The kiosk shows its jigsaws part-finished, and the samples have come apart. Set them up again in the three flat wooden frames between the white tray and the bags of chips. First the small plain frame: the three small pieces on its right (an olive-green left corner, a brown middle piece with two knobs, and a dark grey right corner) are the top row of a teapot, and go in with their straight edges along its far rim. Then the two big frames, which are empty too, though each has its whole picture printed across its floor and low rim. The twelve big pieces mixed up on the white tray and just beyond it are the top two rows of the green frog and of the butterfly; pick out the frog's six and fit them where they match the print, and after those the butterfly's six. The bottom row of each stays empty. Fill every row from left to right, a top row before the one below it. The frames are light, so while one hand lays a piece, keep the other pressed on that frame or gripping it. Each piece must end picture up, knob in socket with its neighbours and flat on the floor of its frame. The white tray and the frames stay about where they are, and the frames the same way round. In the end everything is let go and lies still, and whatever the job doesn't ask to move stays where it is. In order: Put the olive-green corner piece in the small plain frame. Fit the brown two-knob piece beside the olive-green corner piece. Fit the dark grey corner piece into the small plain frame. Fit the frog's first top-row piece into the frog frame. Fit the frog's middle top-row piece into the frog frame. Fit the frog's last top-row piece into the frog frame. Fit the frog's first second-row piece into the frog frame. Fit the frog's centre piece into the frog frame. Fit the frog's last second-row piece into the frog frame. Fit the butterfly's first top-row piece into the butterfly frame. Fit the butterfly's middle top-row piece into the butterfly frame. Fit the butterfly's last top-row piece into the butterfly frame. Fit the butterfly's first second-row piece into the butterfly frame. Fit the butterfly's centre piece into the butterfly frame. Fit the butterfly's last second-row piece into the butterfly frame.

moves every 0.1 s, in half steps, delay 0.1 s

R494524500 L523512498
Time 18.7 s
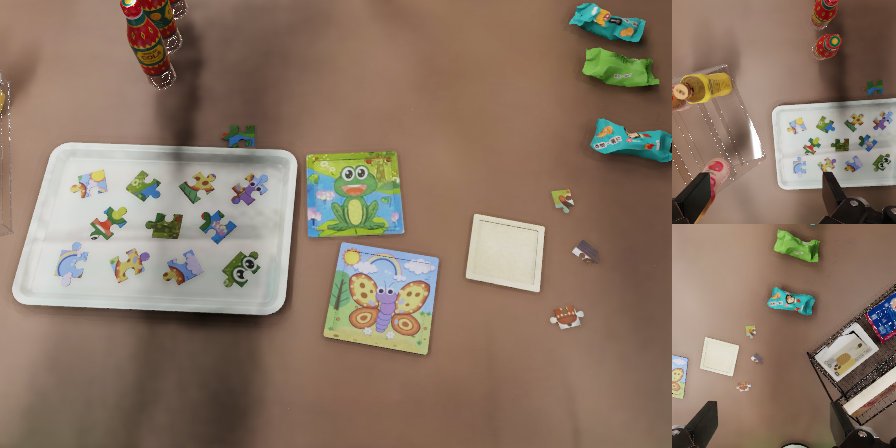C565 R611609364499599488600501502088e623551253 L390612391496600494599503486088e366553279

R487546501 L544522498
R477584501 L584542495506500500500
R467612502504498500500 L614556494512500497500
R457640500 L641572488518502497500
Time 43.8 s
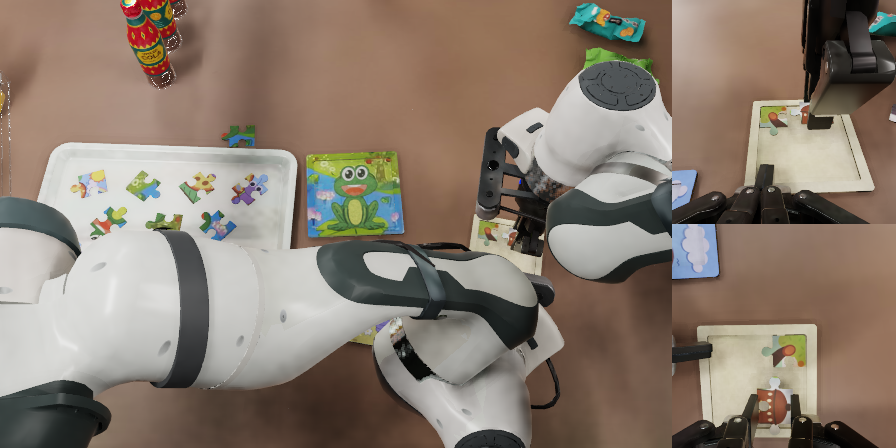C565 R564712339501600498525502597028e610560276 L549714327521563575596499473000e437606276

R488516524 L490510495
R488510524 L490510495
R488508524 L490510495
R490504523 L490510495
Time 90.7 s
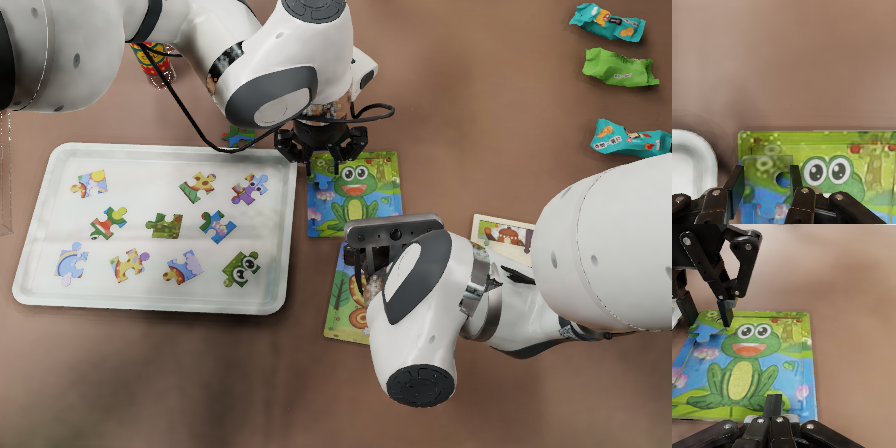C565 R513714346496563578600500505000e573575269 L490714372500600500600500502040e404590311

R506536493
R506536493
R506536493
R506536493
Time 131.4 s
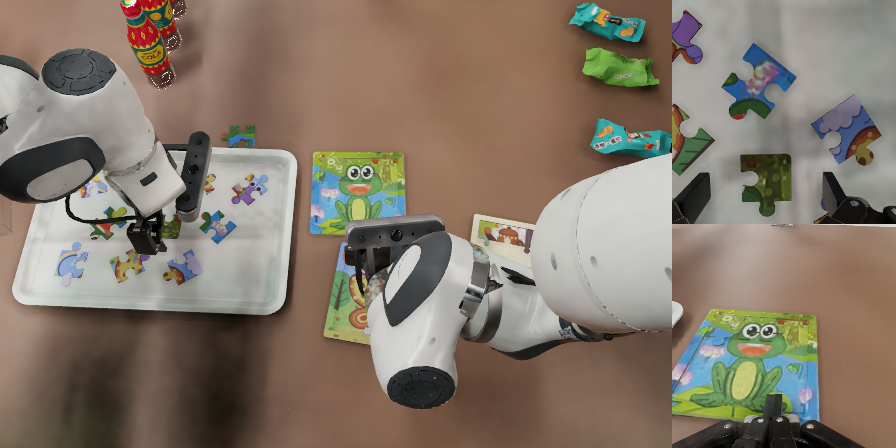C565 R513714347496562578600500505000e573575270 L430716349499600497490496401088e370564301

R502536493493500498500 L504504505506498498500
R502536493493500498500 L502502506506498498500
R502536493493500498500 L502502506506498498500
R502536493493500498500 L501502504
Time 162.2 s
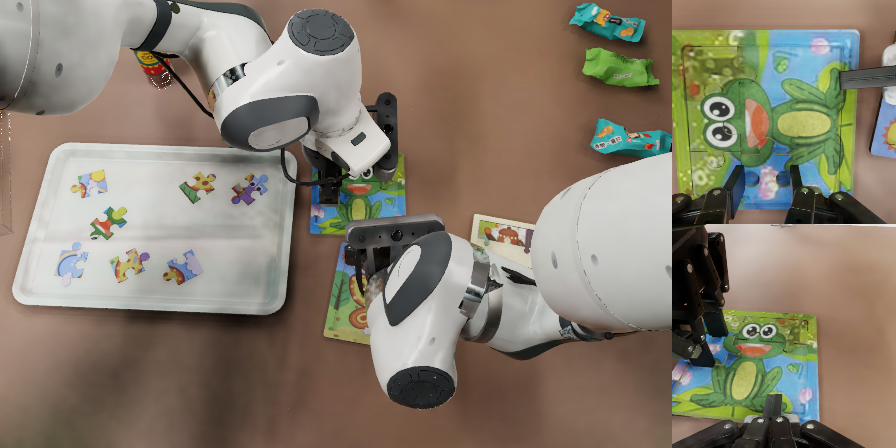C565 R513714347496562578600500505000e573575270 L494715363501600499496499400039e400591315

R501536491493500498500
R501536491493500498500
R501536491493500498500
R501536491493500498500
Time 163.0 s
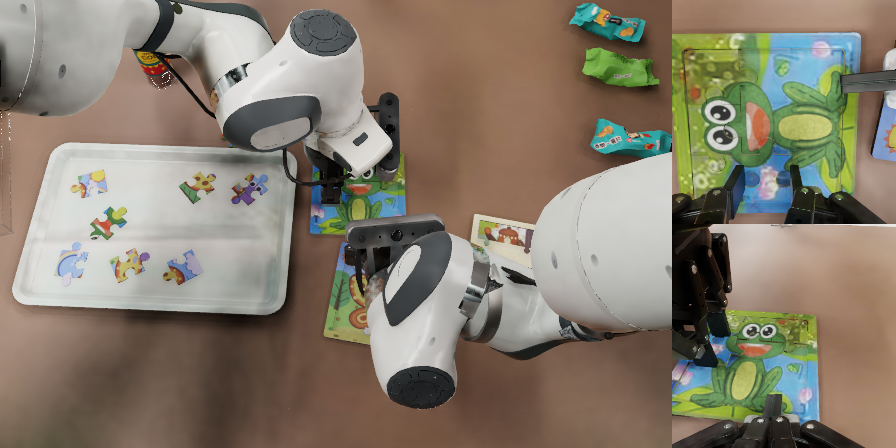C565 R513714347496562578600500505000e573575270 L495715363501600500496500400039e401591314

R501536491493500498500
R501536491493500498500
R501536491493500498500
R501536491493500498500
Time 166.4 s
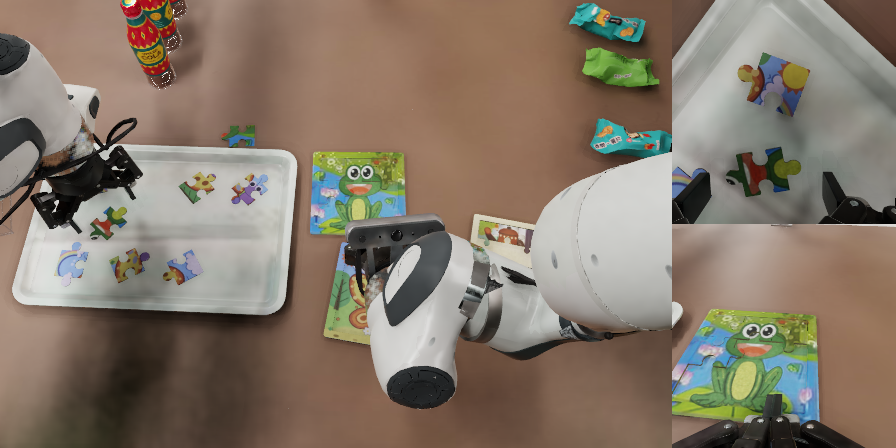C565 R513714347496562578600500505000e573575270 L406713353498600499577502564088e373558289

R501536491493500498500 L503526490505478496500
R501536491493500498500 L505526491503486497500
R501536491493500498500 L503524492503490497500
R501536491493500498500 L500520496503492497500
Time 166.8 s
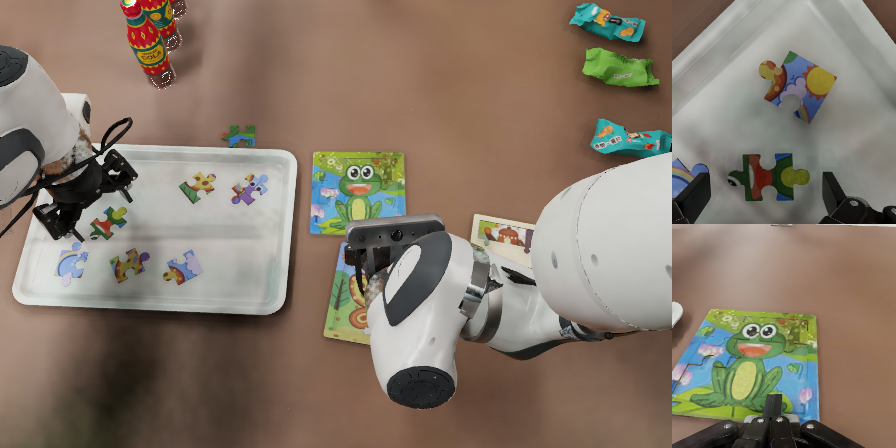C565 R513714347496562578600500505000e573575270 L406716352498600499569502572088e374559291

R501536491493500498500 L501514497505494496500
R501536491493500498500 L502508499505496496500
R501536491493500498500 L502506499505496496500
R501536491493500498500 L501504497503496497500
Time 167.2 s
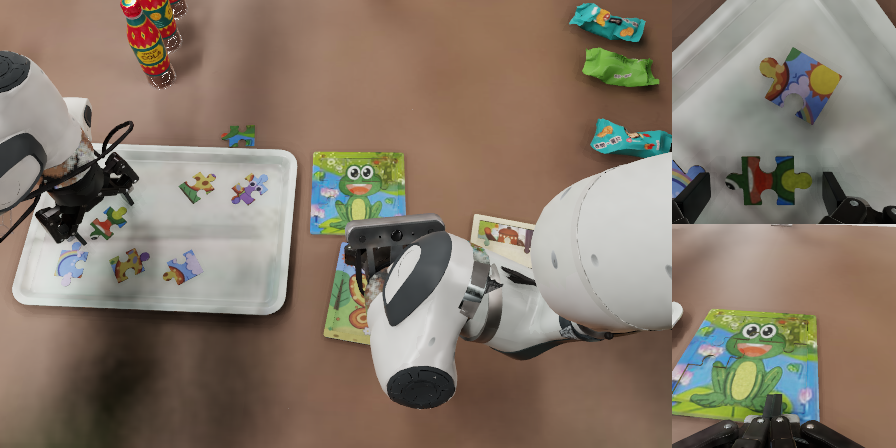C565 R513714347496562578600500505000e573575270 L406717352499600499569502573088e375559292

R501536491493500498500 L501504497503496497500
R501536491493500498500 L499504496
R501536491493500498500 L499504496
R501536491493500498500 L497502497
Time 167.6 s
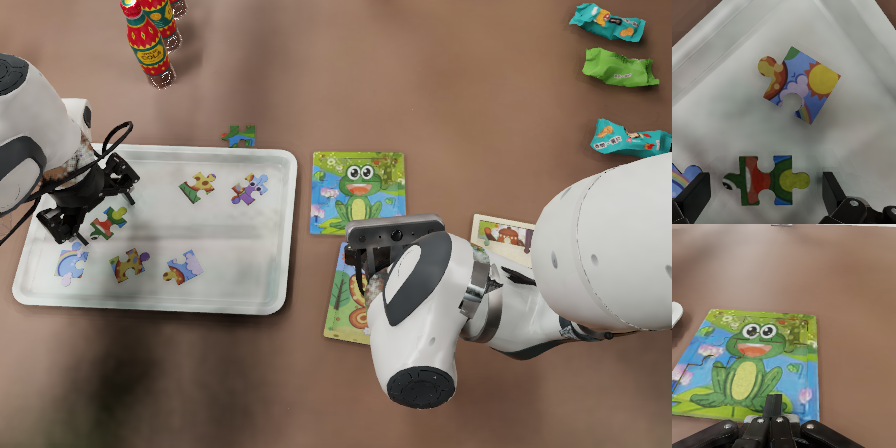C565 R513714347496562578600500505000e573575270 L406718352500600500568500573088e375559292

R501536491493500498500
R501536491493500498500
R501536491493500498500
R502536493493500498500
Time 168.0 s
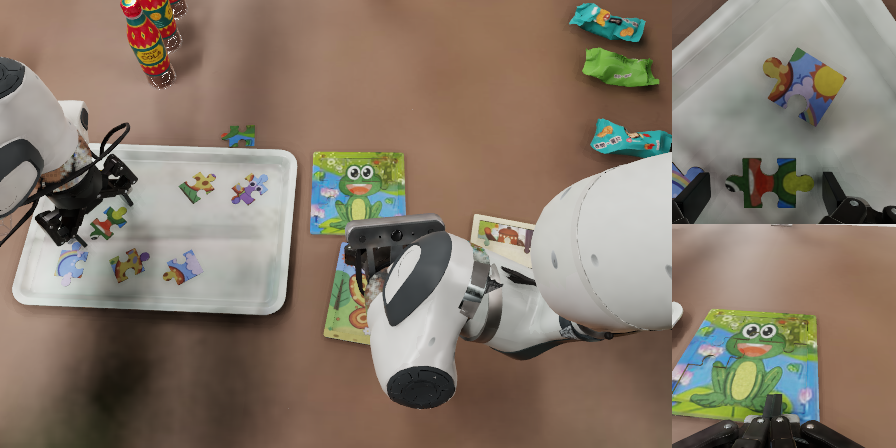C565 R513714347496562578600500505000e573575270 L405718352500600500567500574088e374559292

R501536491493500498500 L504498499
R501536491493500498500 L504498499
R501536491493500498500
R501536491493500498500
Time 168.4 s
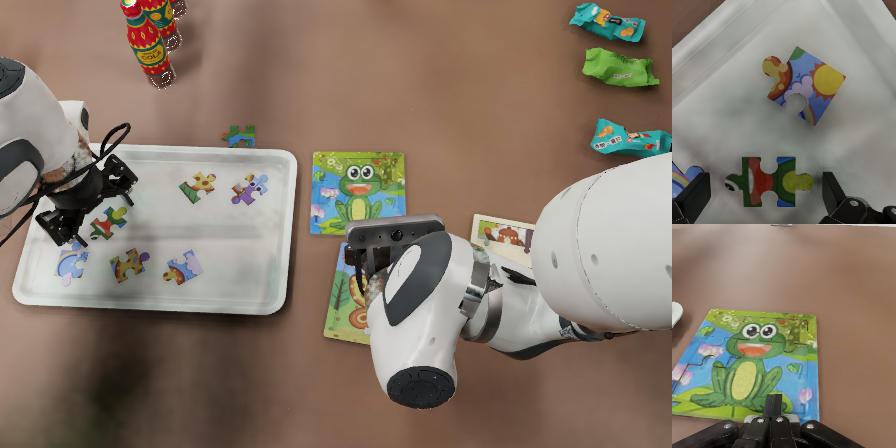C565 R513714347496562578600500505000e573575270 L406718352500600500568500574088e374559292

R501536491493500498500
R501536491493500498500
R501536491493500498500 L500498500500500500460
R501536491493500498500 L500498500500500500460
R501536491493500498500 L500498500500500500460
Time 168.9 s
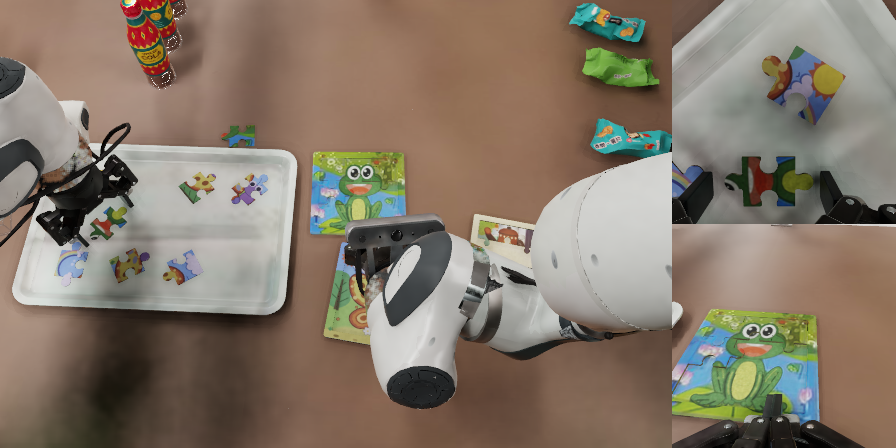C565 R513714347496562578600500505000e573575270 L406718352500600500568500574079e374559292

R501536491493500498500 L500498500500500500460
R501536491493500498500 L500498500500500500460
R501536491493500498500 L500498500500500500460
R501536491493500498500 L500498500500500500460
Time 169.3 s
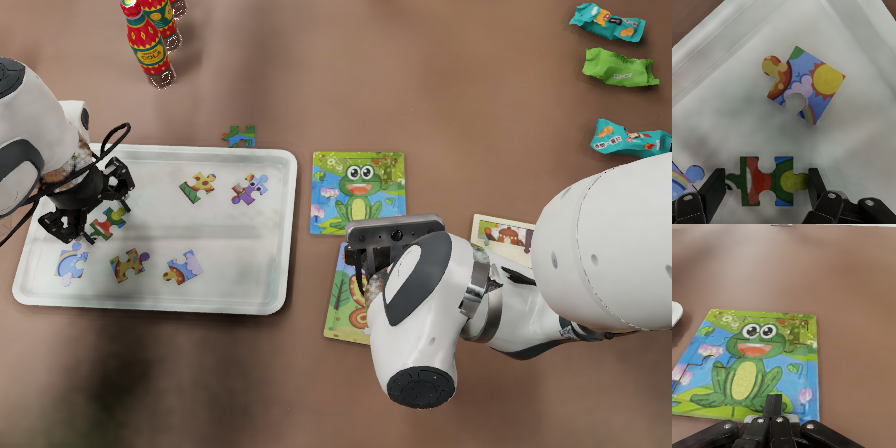C565 R513714347496562578600500505000e573575270 L406718352500600500568500574068e374559292

R501536491493500498500
R501536491493500498500
R501536491493500498500
R501536491493500498500
R501536491493500498500
R501536491493500498500 L516480502
R501536491493500498500 L531462503
R501536491493500498500 L571448506501528502490
R502536493493500498500 L604442509499554503490
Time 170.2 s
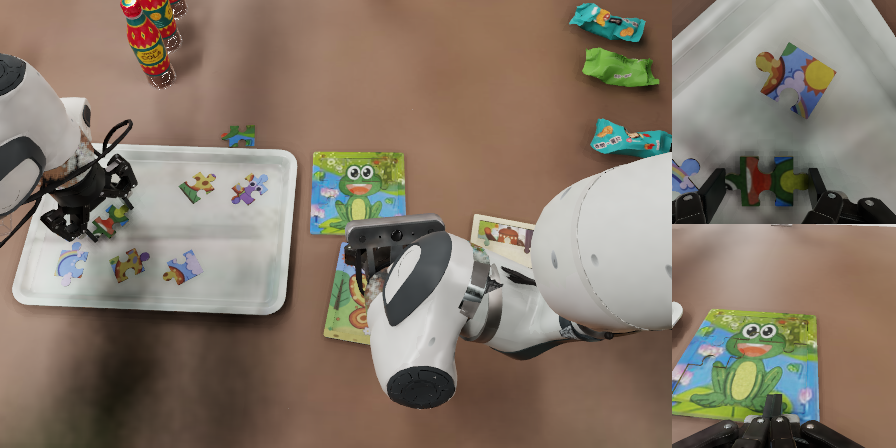C565 R513714347496562578600500505000e573575270 L408716352501600501568498573068e375559291

R501536491493500498500 L643448513499588503490
R501536491493500498500 L667458516499610503490
R501536491493500498500 L680474520498622505490
R501536491493500498500 L684490525498628505490
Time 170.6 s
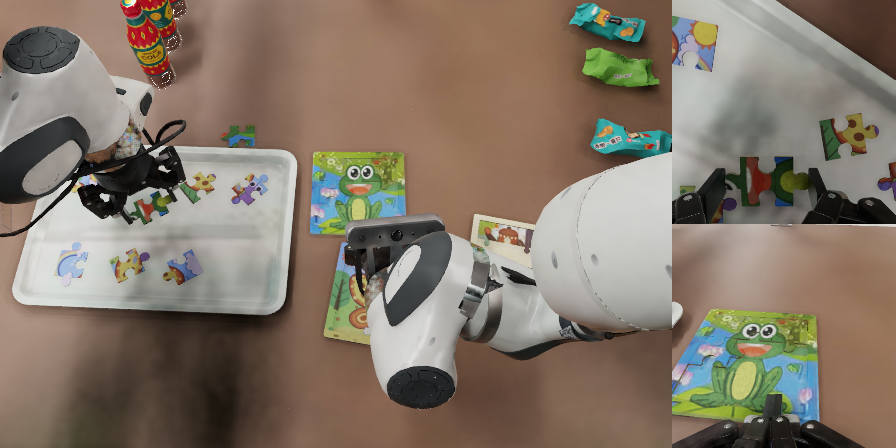C565 R513714347496562578600500505000e573575270 L429706353502600502592497540068e377558288

R501536491493500498500 L686506530498630505490
R501536491493500498500 L687520534498632505490
R501536491493500498500 L689530538498632505490
R501536491493500498500 L692536541498632505490
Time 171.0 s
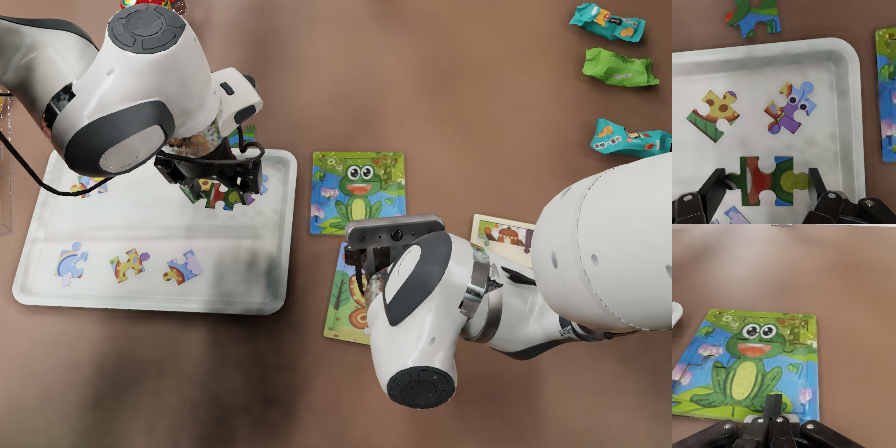C565 R513714347496562578600500505000e573575270 L460701354503600501595498468068e386564295

R501536491493500498500 L690542541498632505490
R501536491493500498500 L691546543498632507490
R501536491493500498500 L669554543498632507490
R501536491493500498500 L652560542500630506490
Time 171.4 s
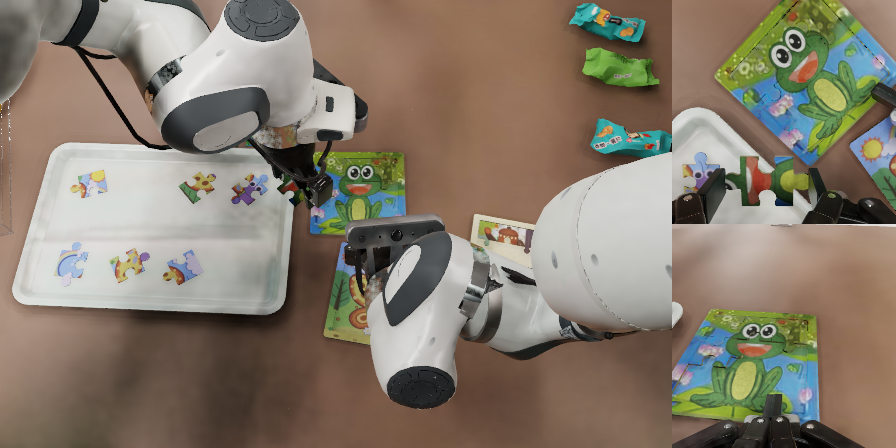C565 R513714347496562578600500505000e573575270 L485701356503600500561499420068e394574304

R501536491493500498500 L613566537500614504490
R501536491493500498500 L580570535500600504490
R501536491493500498500 L544570530500566504490
R501536491493500498500 L521566526500538506490
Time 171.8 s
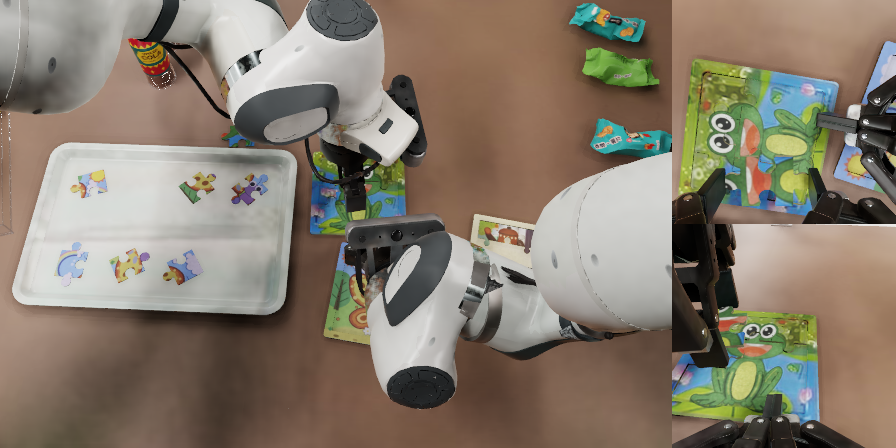C565 R513714347496562578600500505000e573575270 L503707359503600499504499400068e402588311

R501536491493500498500 L508558520500518506490
R501536491493500498500 L502550516503510507490
R501536491493500498500 L499544513503506507490
R501536491493500498500 L498540512503506507490
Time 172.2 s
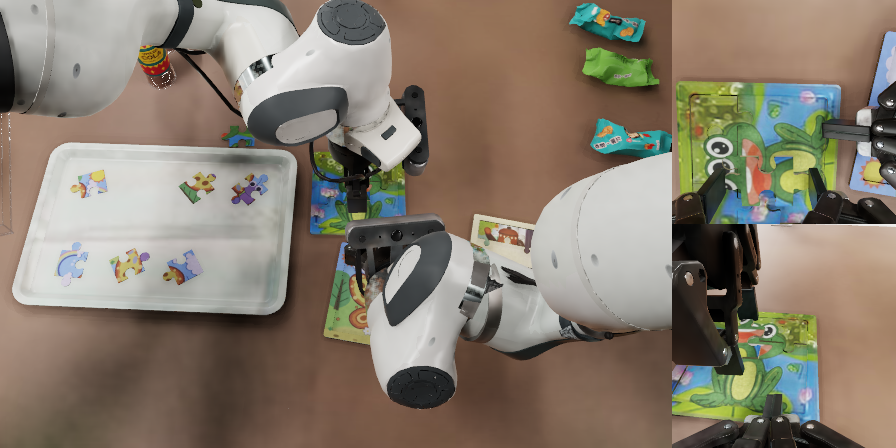C565 R513714347496562578600500505000e573575270 L504711360503600498499498400068e404593314

R501536491493500498500 L495534510503504507490
R501536491493500498500 L495532510503504507490
R501536491493500498500 L494530511503504507490
R501536491493500498500 L494530511503504507490
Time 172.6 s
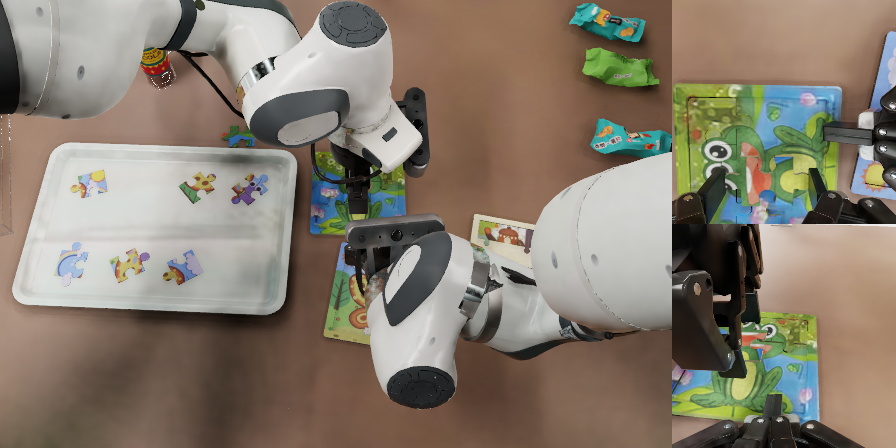C565 R513714347496562578600500505000e573575270 L504711360503600498498498400068e404594314

R501536491493500498500 L494530511503504507490
R501536491493500498500 L495528510502504506490
R501536491493500498500 L498522507
R501536491493500498500 L500512506
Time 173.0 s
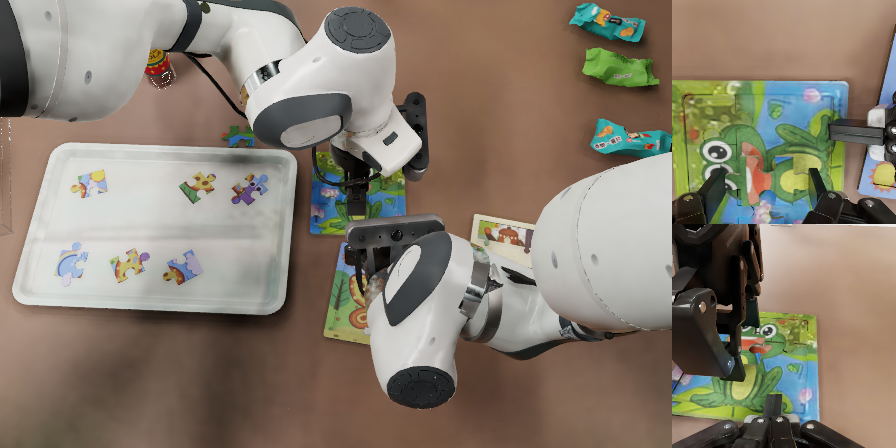C565 R513714347496562578600500505000e573575270 L504715361500600498497498400068e405596315

R501536491493500498500 L500502504
R501536491493500498500 L499494503
R501536491493500498500 L498492501
R501536491493500498500 L497494499
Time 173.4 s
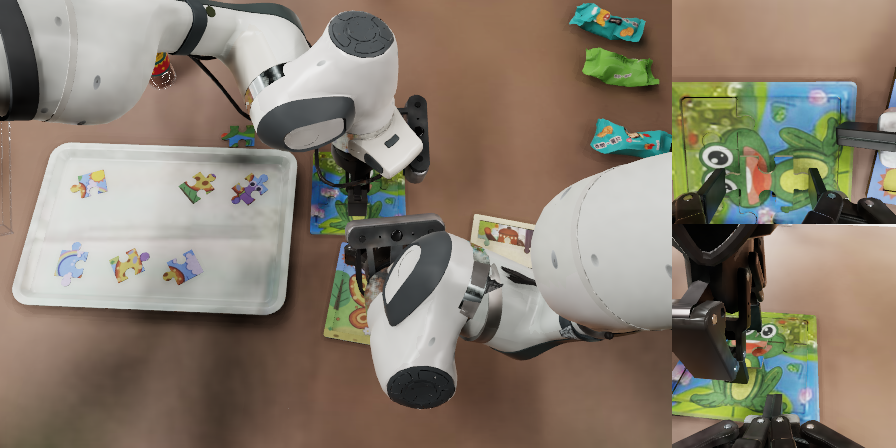C565 R513714347496562578600500505000e573575270 L504716362500600499496499400068e406598315

R501536491493500498500 L497496497
R501536491493500498500 L497496497
R501536491493500498500 L497496497
R501536491493500498500 L495496498
R501536491493500498500 L495496498
R501536491493500498500 L495496498
R501536491493500498500 L495496498
R501536491493500498500 L495498498
R501536491493500498500 L496498495
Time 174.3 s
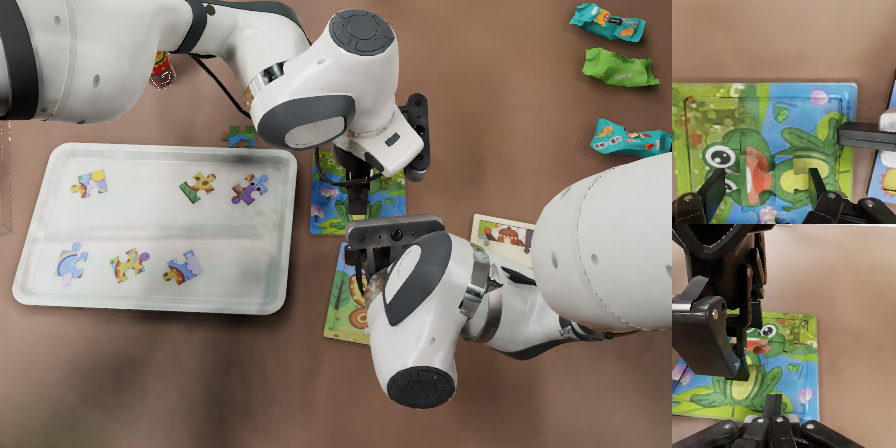C565 R513714347496562578600500505000e573575270 L504715362500600499496499400068e406597315

R501536491493500498500 L496500495
R501536491493500498500 L497500497
R501536491493500498500
R501536491493500498500
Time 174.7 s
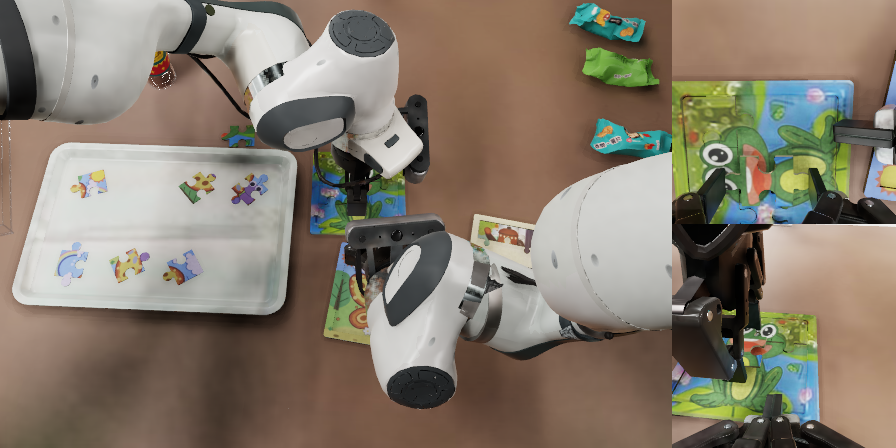C565 R513714347496562578600500505000e573575270 L504715361500600499496499400068e406597315

R501536491493500498500
R501536491493500498500
R501536491493500498500
R501536491493500498500 L504504500
R501536491493500498500 L505506502
R501536491493500498500 L508508503
R501536491493500498500 L510510505
R501536491493500498500 L512510504
R501536491493500498500 L512512504
R501536491493500498500 L514512503
R501536491493500498500 L514512503
R501536491493500498500 L514512503
R501536491493500498500 L514512503
R501536491493500498500 L514512503
R501536491493500498500 L514510503
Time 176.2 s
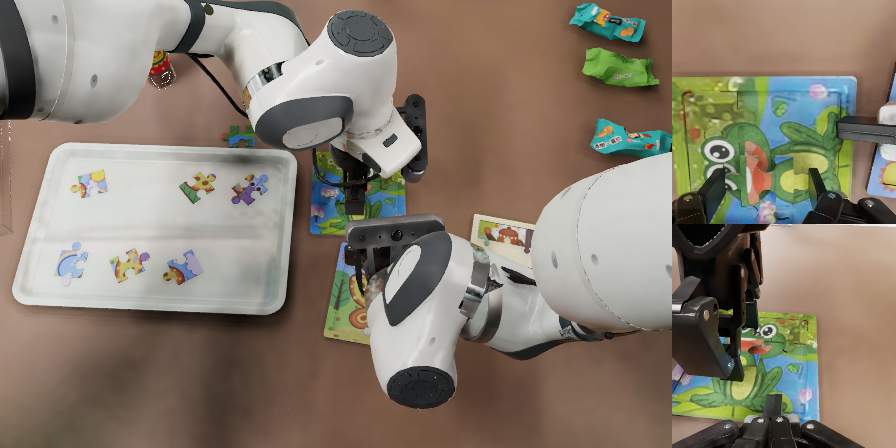C565 R513714347496562578600500505000e573575270 L503716362499600499496499400068e406597315

R501536491493500498500 L515508505
R501536491493500498500 L512506504
R501536491493500498500 L508504503
R501536491493500498500 L503500503
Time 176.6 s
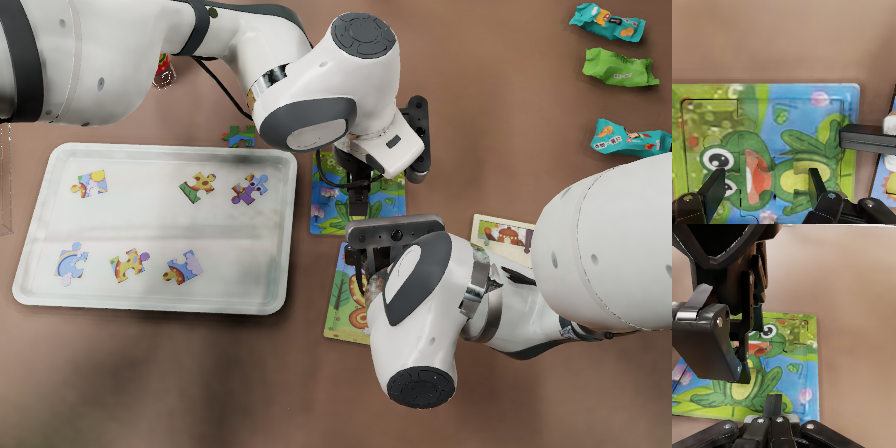C565 R513714347496562578600500505000e573575270 L505717362500600499496499400068e407599315

R501536491493500498500
R501536491493500498500
R501536491493500498500
R501536491493500498500
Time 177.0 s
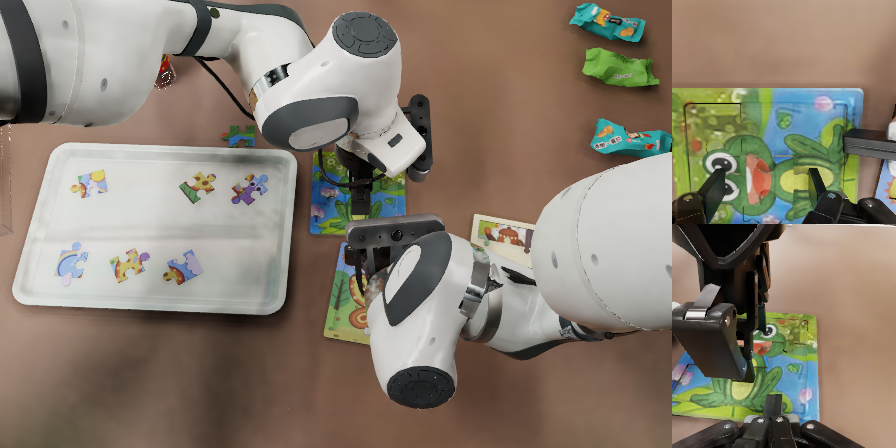C565 R513714347496562578600500505000e573575270 L505717362500600499496499400068e407599315

R501536491493500498500
R501536491493500498500
R501536491493500498500
R501536491493500498500
R501536491493500498500
R501536491493500498500
R501536491493500498500
R501536491493500498500
R501536491493500498500
R501536491493500498500
R501536491493500498500
R501536491493500498500
R501536491493500498500
R502536493493500498500
R501536491493500498500
R501536491493500498500 L494496496
R501536491493500498500 L490494491
R501536491493500498500 L488494492
R501536491493500498500 L491492495
R501536491493500498500 L494492496
R501536491493500498500 L500496500
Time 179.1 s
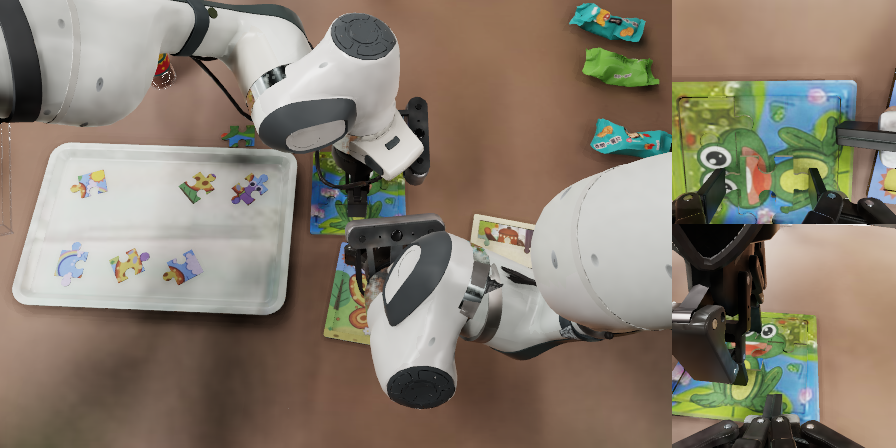C565 R513714347496562578600500505000e573575270 L504716361499600499495499400068e407598315

R501536491493500498500 L503500501
R501536491493500498500 L505502502
R501536491493500498500 L508504503
R501536491493500498500 L508504503
R501536491493500498500 L509504505
R501536491493500498500 L510504505
R501536491493500498500 L510504505
R501536491493500498500 L510504505
R501536491493500498500 L510504505
R501536491493500498500 L510504505
R501536491493500498500 L510504505
R501536491493500498500 L508506503
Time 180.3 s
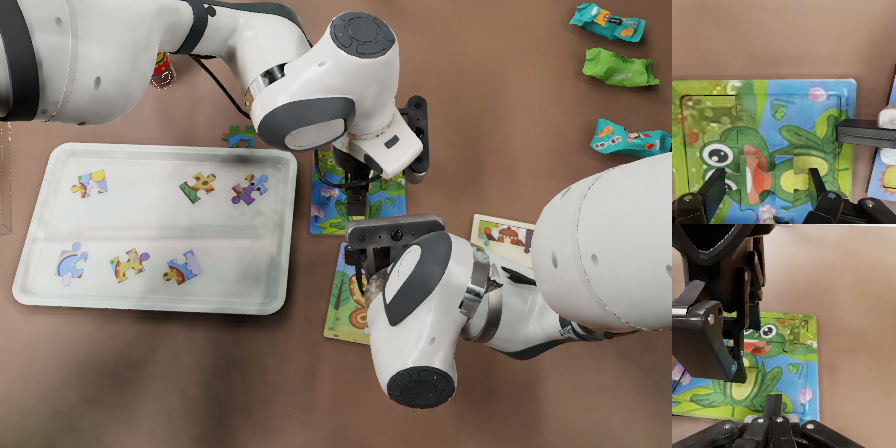C565 R513714347496562578600500505000e573575270 L504716362499600499496499400068e406598315

R501536491493500498500 L507508502
R501536491493500498500 L506506500
R501536491493500498500 L506504500
R502536493493500498500 L506502500
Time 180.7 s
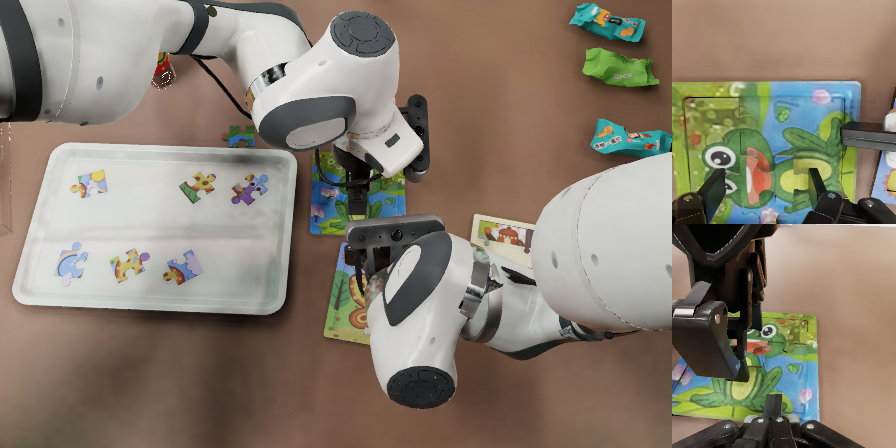C565 R513714347496562578600500505000e573575270 L504717362500600499496499400068e407598315

R501536491493500498500 L504500499
R501536491493500498500
R501536491493500498500
R501536491493500498500
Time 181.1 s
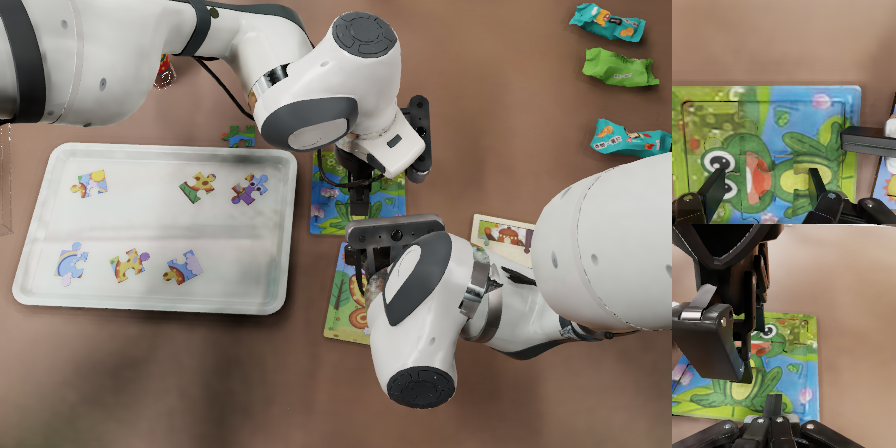C565 R513714347496562578600500505000e573575270 L505717362500600499496499400068e407599315

R501536491493500498500
R501536491493500498500
R501536491493500498500 L500498500
R501536491493500498500
R501536491493500498500
R501536491493500498500
R501536491493500498500
R501536491493500498500
R501536491493500498500
R501536491493500498500
R501536491493500498500
R501536491493500498500 L500498500502500499514
R501536491493500498500 L500498500502500499507
R501536491493500498500 L500498500502500499507
R501536491493500498500
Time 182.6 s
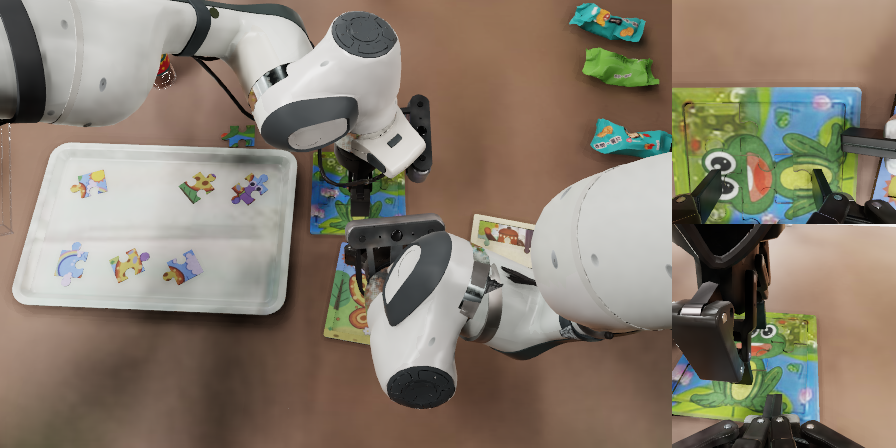C565 R513714347496562578600500505000e573575270 L505717362500600499496499400074e407599315

R501536491493500498500
R501536491493500498500 L496500500
R501536491493500498500 L496500500
R501536491493500498500 L496500500
R501536491493500498500 L496500500
R501536491493500498500 L496500500
R501536491493500498500 L496498500
R501536491493500498500 L496498501
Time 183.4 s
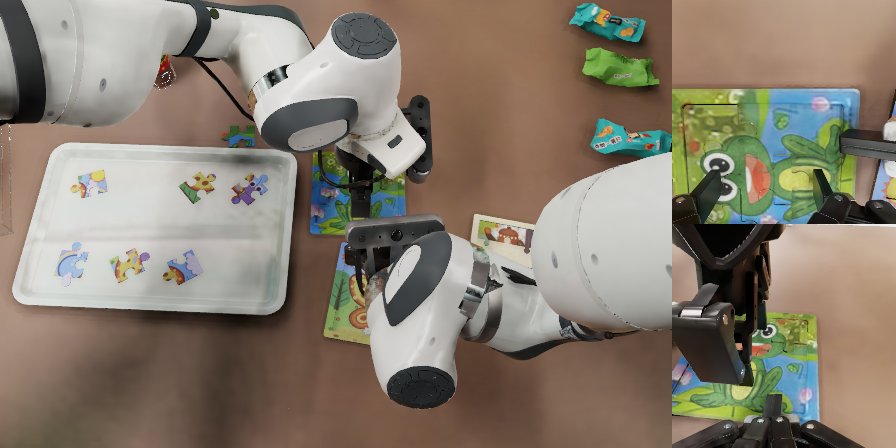C565 R513714347496562578600500505000e573575270 L505717362501600499496499400075e407599315

R501536491493500498500 L497500503
R501536491493500498500 L497500503
R502536493493500498500 L497502503
R501536491493500498500
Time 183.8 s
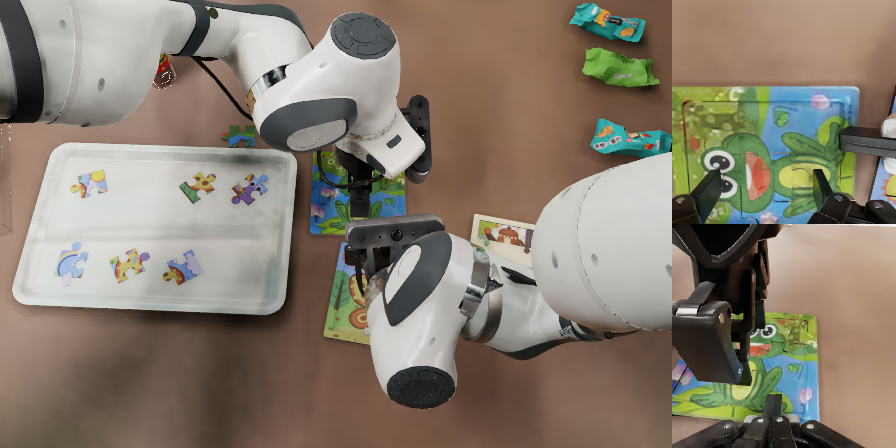C565 R513714347496562578600500505000e573575270 L505716362500600499496499400075e407598315

R501536491493500498500
R501536491493500498500
R501536491493500498500
R501536491493500498500 L491480506
R501536491493500498500 L483462511
R501536491493500498500 L453446527500476500500
R501536491493500498500 L425436540498452501500
R501536491493500498500 L390442554496422501500
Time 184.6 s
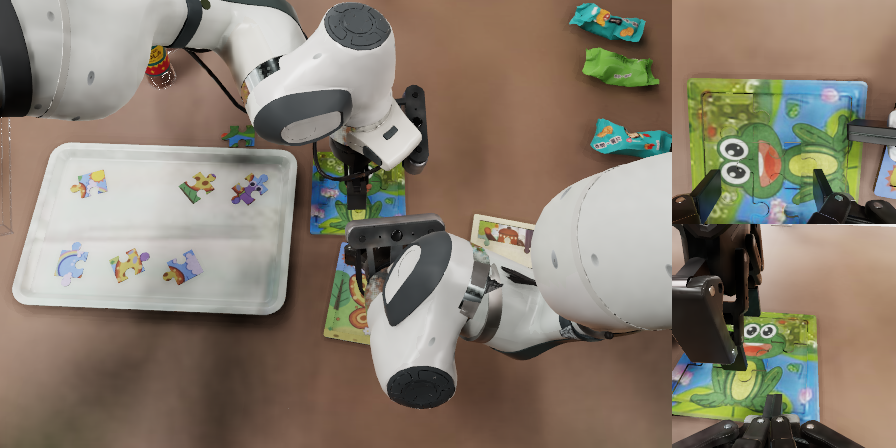C565 R513714347496562578600500505000e573575270 L502712365501600501502501400075e405595314

R501536491493500498500 L367450561494400500500
R501536491493500498500 L355466563496388500513
R501536491493500498500 L353478564495384498513
R501536491493500498500 L360492559497382497510
